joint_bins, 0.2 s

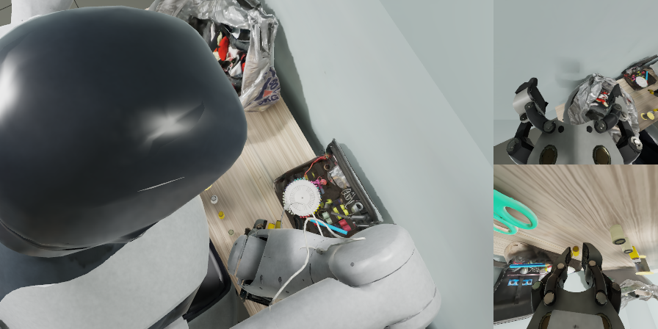R joints 18 -90 -69 -122 -125 -30 23, 235 -71 15, 23 23 -95, -70 71 0, 20. L joints 96 -73 -147 -118 15 -50 -72, 353 438 329, 88 -38 -30, -39 -92 1, 121. Camera 122 -185 1204, 12 22 -97, 88 -47 0

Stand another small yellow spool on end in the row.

127 128 127 129 127 130 129 14 128 128 128 128 128 128 128 255
